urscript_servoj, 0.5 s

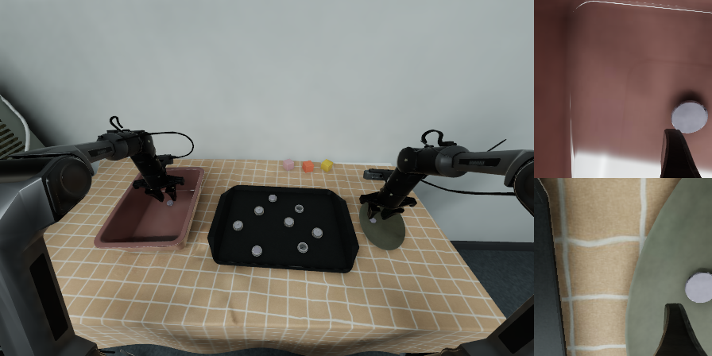R joints -6 108 -67 0 49 0, 354 -332 45, 6 -1 -100, -9 -100 0, 35. L joints 8 123 -93 -1 61 -1, 434 339 44, 5 0 -100, 10 -99 0, 35. Camera -2 13 534, 73 -1 -68, -1 -100 0
servoj([-0.0964, 1.8833, -1.1678, 0.0046, 0.8630, 0.0081]) # right
rq_move(166) # right
servoj([0.1408, 2.1395, -1.6161, -0.0193, 1.0669, -0.0098]) # left
rq_move(165) # left

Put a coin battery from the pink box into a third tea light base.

rq_move(165) # right
servoj([0.1551, 2.1859, -1.6164, -0.0208, 1.0210, -0.0007]) # left
rq_move(164) # left
